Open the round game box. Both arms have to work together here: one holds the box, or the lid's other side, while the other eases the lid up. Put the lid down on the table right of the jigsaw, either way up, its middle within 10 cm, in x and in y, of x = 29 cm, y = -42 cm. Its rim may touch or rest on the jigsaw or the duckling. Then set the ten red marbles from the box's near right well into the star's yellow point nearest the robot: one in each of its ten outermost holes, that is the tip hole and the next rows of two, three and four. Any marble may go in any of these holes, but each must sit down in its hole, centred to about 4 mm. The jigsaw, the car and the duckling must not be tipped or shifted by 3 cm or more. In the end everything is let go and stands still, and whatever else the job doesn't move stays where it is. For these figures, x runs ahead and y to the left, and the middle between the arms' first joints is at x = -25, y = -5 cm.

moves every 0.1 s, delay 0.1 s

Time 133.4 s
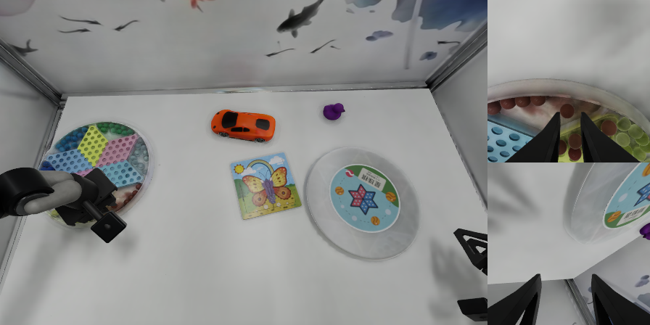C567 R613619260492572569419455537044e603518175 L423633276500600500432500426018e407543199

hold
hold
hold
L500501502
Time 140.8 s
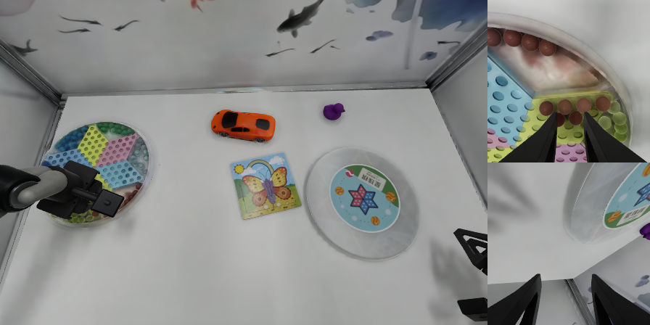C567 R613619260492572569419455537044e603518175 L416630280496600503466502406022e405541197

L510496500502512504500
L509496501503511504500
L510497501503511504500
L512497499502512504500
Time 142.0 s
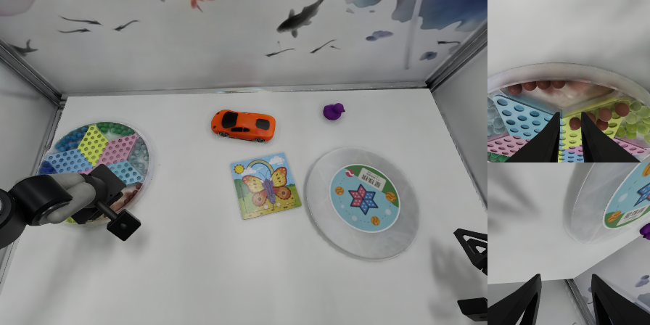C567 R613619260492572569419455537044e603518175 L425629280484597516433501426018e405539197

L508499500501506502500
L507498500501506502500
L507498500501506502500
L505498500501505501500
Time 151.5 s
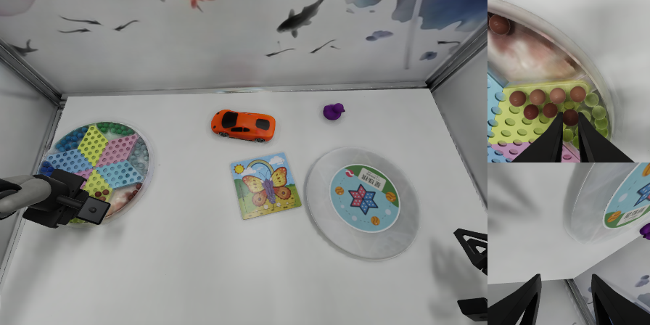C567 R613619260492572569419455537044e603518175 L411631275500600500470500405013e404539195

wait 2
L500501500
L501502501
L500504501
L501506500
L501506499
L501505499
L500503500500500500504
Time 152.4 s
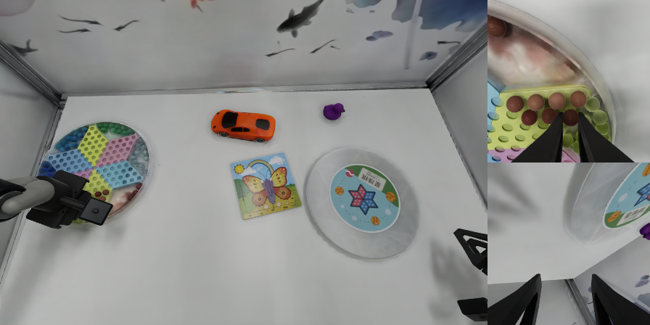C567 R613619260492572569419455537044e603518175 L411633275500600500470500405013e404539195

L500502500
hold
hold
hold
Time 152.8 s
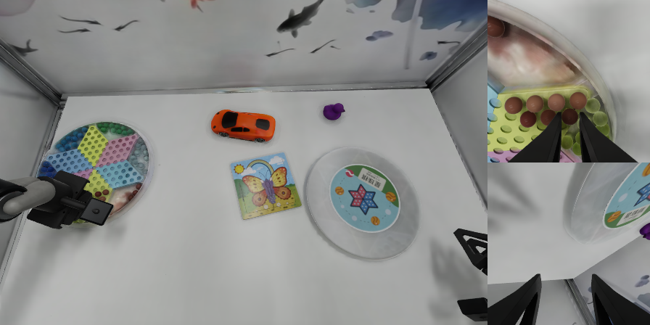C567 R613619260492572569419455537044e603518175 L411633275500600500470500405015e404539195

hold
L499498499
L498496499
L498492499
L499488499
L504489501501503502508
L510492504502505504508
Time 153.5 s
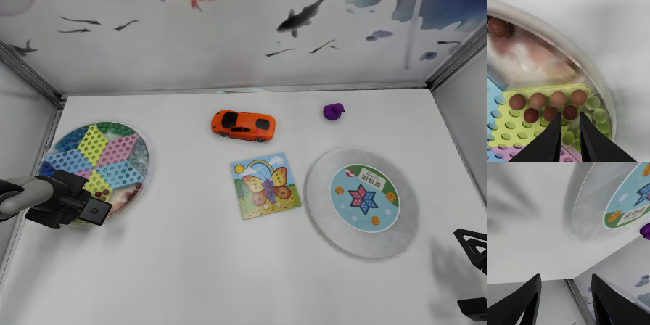C567 R613619260492572569419455537044e603518175 L411630276500600502469501405018e404539195

L514497503502507505505
L512498503502506504500
L513496505502506504495
L514496506503506504495
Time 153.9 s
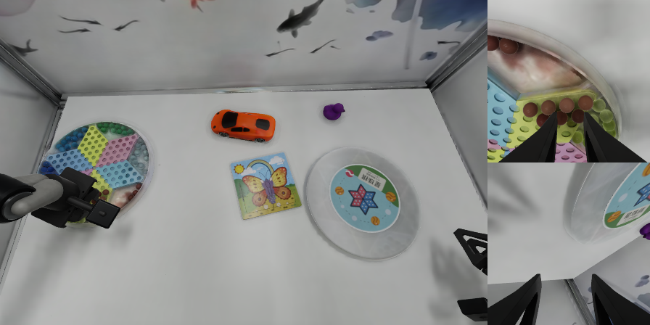C567 R613619260492572569419455537044e603518175 L415630276494600504461501408021e404538196

L516496506503507504500
L515498505502506504500
L513497505502506504500
L514497505502506504500
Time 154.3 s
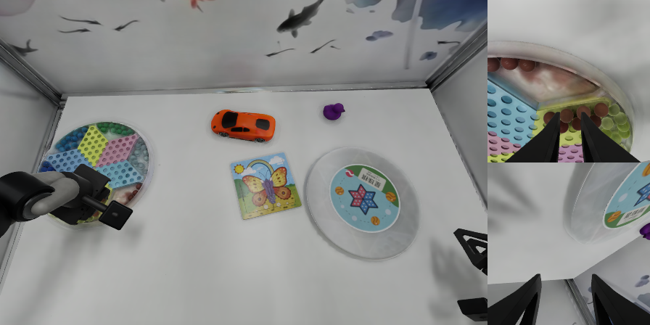C567 R613619260492572569419455537044e603518175 L420629279489599508453501412018e405538197

L513498504502506504500
L512498504502505503500
L510498503502504503500
L509498503502504503500
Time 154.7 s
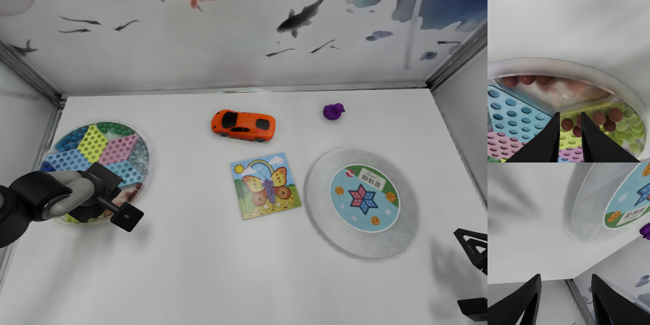C567 R613619260492572569419455537044e603518175 L424629280485598511447501415018e407538198

L509498502501504503500
L508499502501504502500
L507498503501503502500
L507499502501503502500
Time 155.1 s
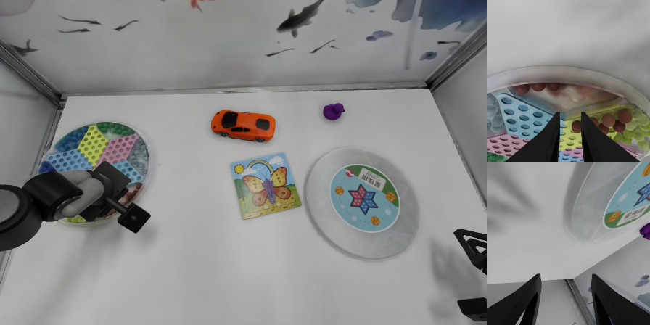C567 R613619260492572569419455537044e603518175 L427629281482597514443501418018e407539199

L508499502501503502500
L507499501501502502500
L506498502501502502500
L505498502501503502500
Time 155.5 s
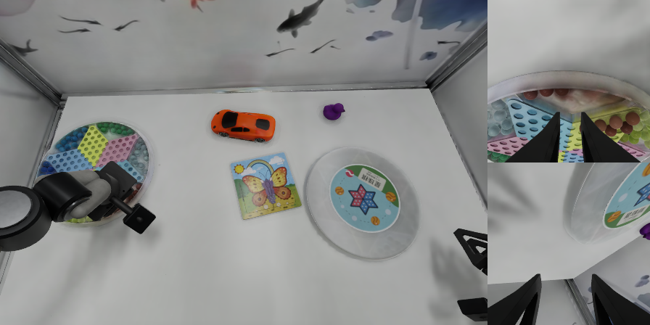C567 R613619260492572569419455537044e603518175 L429630282481597516440501420018e408539200

L503498501
L502500499
L502502499
L502504499
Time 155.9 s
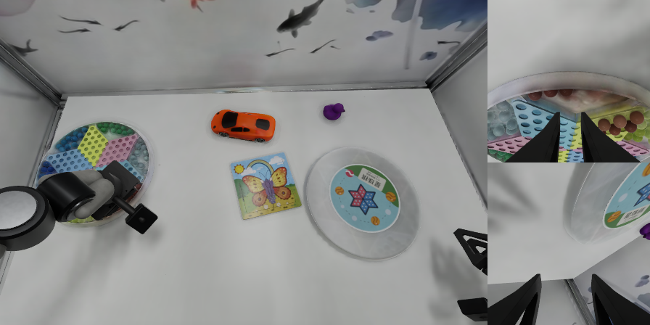C567 R613619260492572569419455537044e603518175 L430630283480597517439501421018e408539200

L502505499
L501506499
L499507498
L500505498
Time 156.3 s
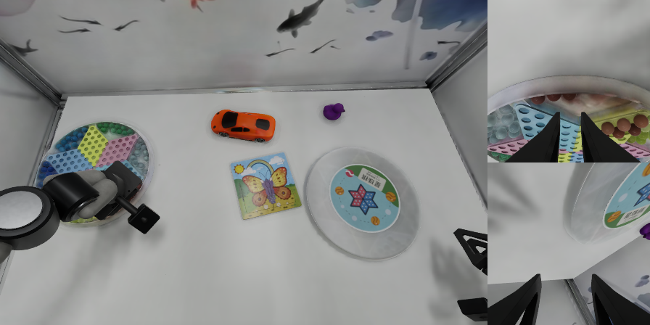C567 R613619260492572569419455537044e603518175 L430631283480596517438501421018e409540200

L501503499
hold
hold
hold
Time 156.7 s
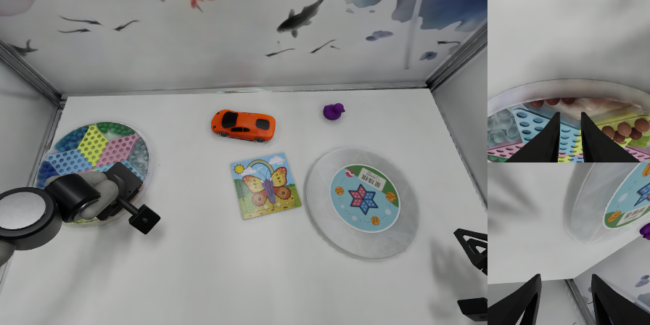C567 R613619260492572569419455537044e603518175 L430632283480596517438501421018e409541201

hold
L500503498
L500506498
L500508497
L501508498
L500505498
L498503498
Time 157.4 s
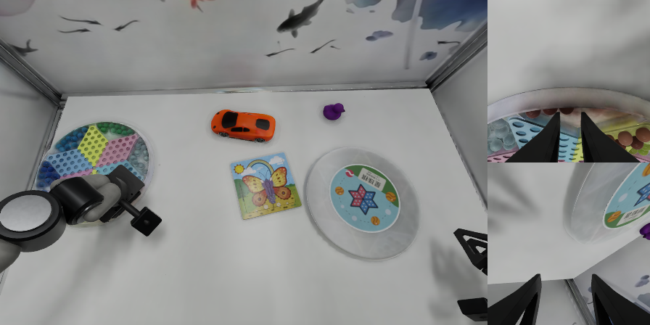C567 R613619260492572569419455537044e603518175 L431634282480597516438501422018e409542201

L496501498
L495502497
L492502494
L488501492
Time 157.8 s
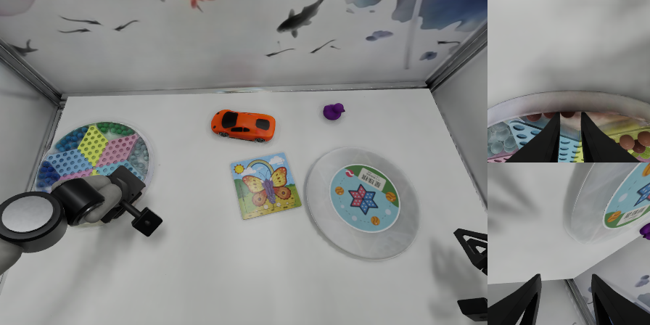C567 R613619260492572569419455537044e603518175 L430635282481597517438501422018e409542200

L487501491
L489501491
L494500494
L497494496
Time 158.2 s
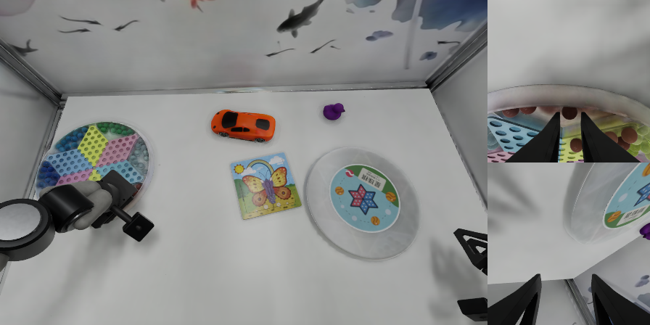C567 R613619260492572569419455537044e603518175 L426635279479596517438501421018e407540198

L500488498
L500485498
L498487500
L498492500495501496500
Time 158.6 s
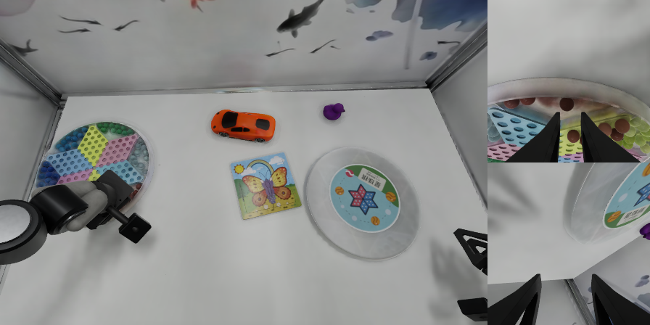C567 R613619260492572569419455537044e603518175 L426631279480596518438501422018e406539198

L500497499490502491500
L498496502490502489500
L500497502490502489500
L505500500489503488500
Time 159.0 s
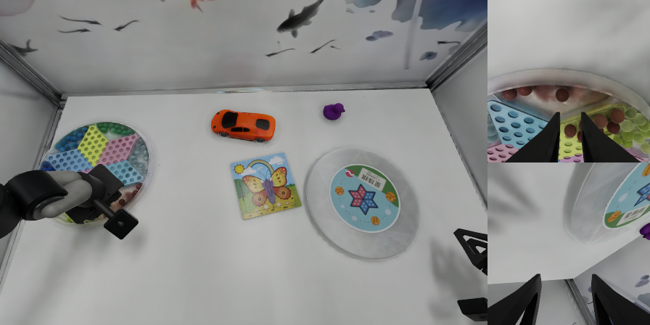C567 R613619260492572569419455537044e603518175 L425630279494600505435500424018e408539200

L506501500489503488500
L505501500489503488500
L506501500489503488500
L507503500493502493500
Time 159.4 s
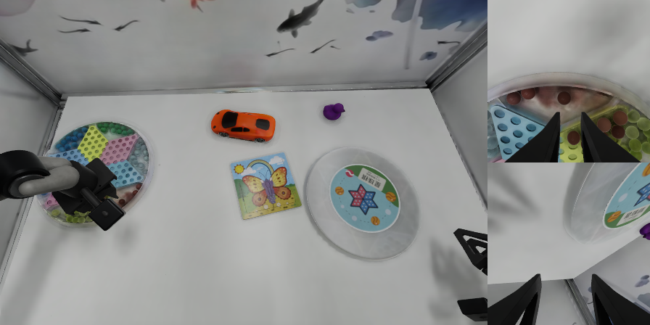C567 R613619260492572569419455537044e603518175 L425630280510599491433500426018e412543205

L508505499497501497500
L506505498
L502505498
L499505498
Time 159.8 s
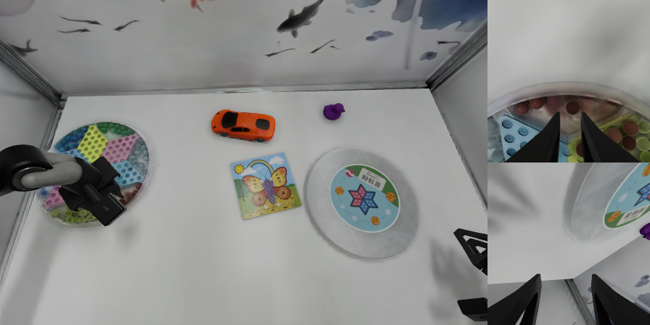C567 R613619260492572569419455537044e603518175 L427632280513599489432500426018e416545208

L500505499
L502503500
hold
hold
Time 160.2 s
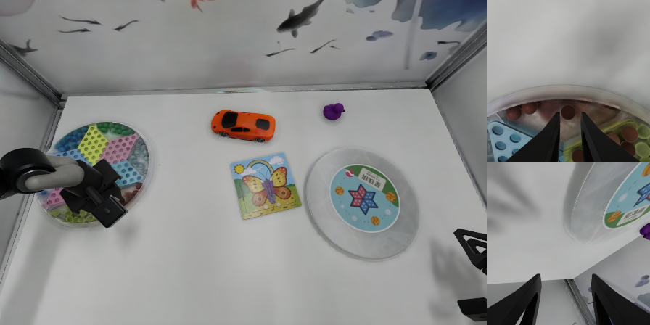C567 R613619260492572569419455537044e603518175 L427633279513598488432500426018e416546208

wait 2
L499500502
L497501505
L499506503
L502510499
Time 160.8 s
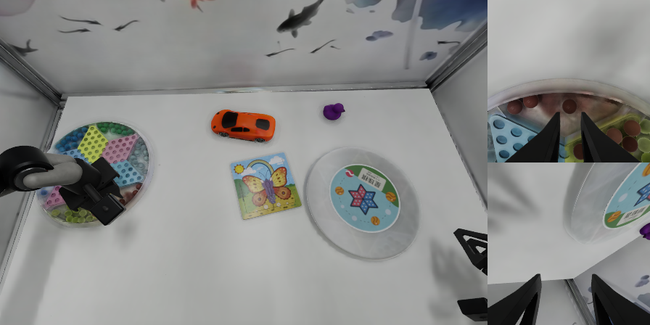C567 R613619260492572569419455537044e603518175 L426633281513599489432500426018e417547209

L504510497
L502507498
L501502500500500500492
L501501501500500500492
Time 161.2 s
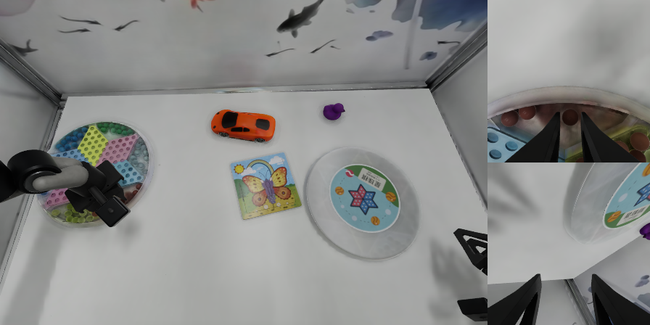C567 R613619260492572569419455537044e603518175 L426636280513598488432500427014e419549210

L500500500
hold
hold
hold
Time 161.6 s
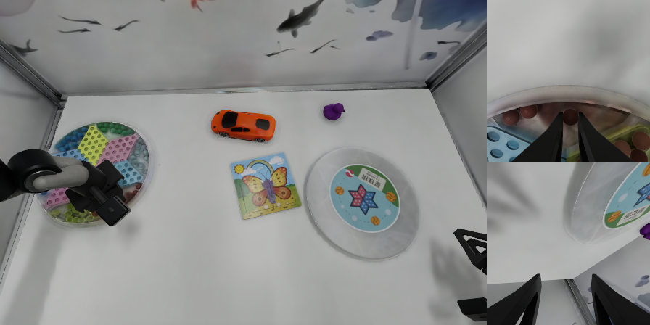C567 R613619260492572569419455537044e603518175 L427636280513599488432500427013e418548210

L499498499
L498496499
L499491500
L498486500
L497482501
L496480503
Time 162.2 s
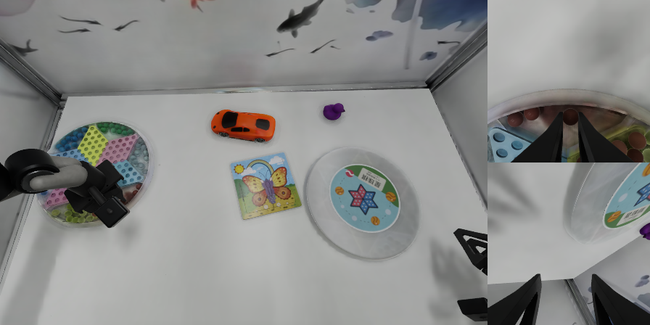C567 R613619260492572569419455537044e603518175 L428633280514598488431501427013e417547209

L495485502
L490491502501494502500
L486495502502489504500
L482496502502487505500
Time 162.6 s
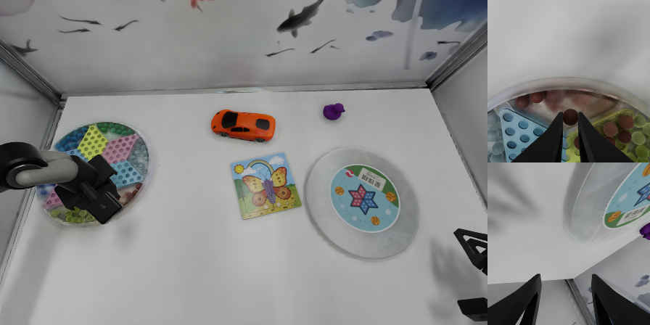C567 R613619260492572569419455537044e603518175 L425630280512599490437500423013e414544207

L482495504503487504500
L483494505503487504500
L484496504502488504500
L489496503502492502500
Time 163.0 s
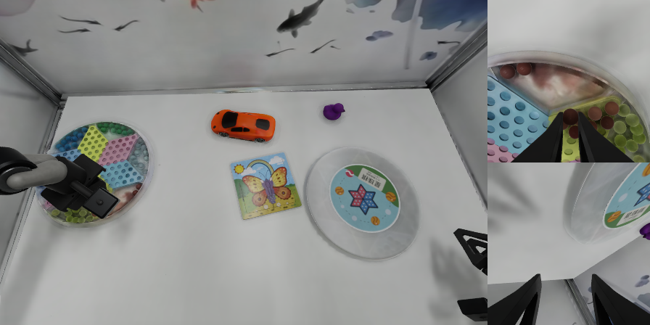C567 R613619260492572569419455537044e603518175 L419629281507600494451499413013e410541203

L491497503502493502500
L490497502502492502500
L489497502502491502500
L488497503502491503500
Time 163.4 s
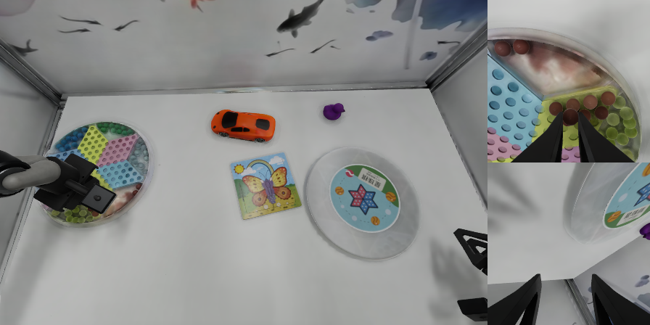C567 R613619260492572569419455537044e603518175 L416628281506600497460500409013e409540202

L491497503501493502500
L494497502501494501500
L493498502501494502500
L491498502501494502500
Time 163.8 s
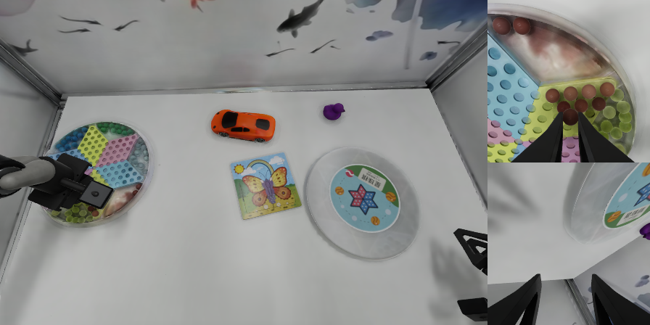C567 R613619260492572569419455537044e603518175 L413628282503600498468499405013e408539201

L493498502501495502500
L494498502501495501500
L494498502501495501500
L493498502502495501500
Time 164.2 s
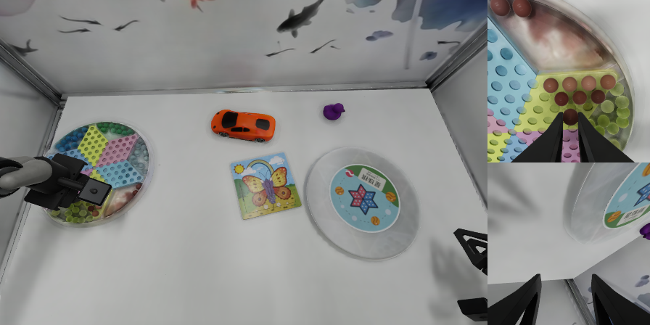C567 R613619260492572569419455537044e603518175 L411628282501600499473500404013e408539201

L494498501501495502500
L496501500500497501500
L499502501
L500503501
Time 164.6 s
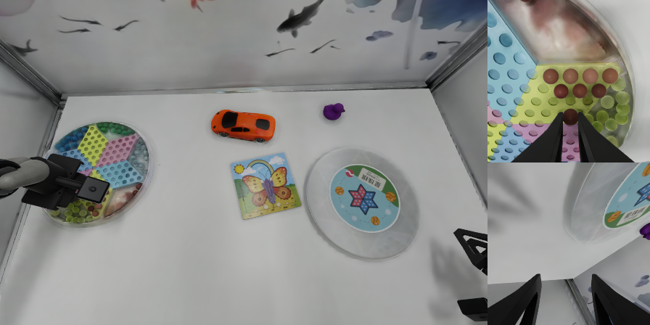C567 R613619260492572569419455537044e603518175 L409629282500600500477500403013e408539200

L500504500
L502506500
L501506500
L500503501
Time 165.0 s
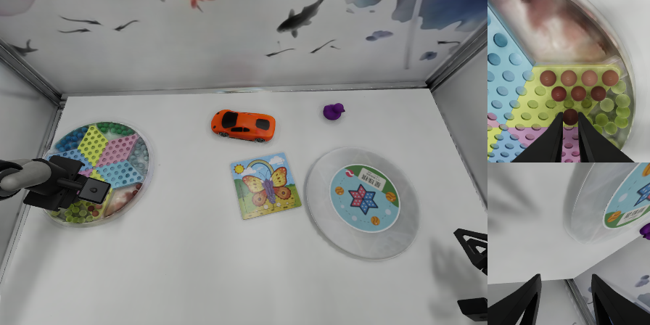C567 R613619260492572569419455537044e603518175 L409631282500600500478500403013e408540201

hold
hold
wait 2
L500501501
L499503502
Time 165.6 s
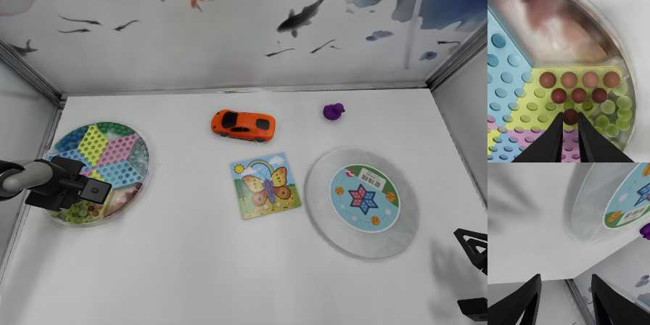C567 R613619260492572569419455537044e603518175 L409631282500600500478500403013e408540201

L500504501
L500506500
L501505499
L500504499
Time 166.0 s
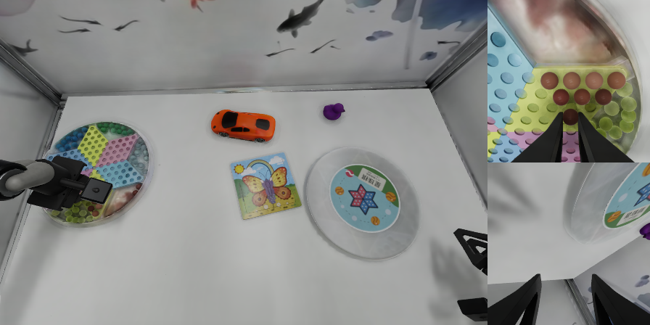C567 R613619260492572569419455537044e603518175 L408632283500600500478500403013e409541202

L500502500500500500506
L500501500500500500506
hold
hold
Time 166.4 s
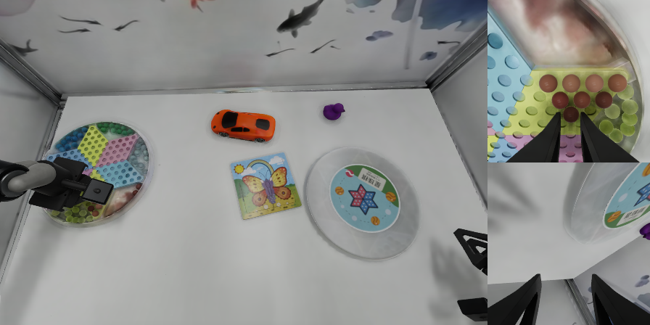C567 R613619260492572569419455537044e603518175 L408633282500600500478500403017e409542202

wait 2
L500498499
L499497499
L498493499
L497489499
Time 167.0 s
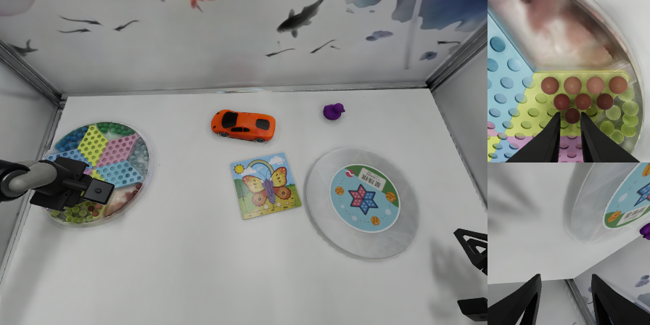C567 R613619260492572569419455537044e603518175 L409633283500600500477500403017e409541202

L503490500501502502500
L509493501502504504500
L513497501502505505500
L513497501502505505500
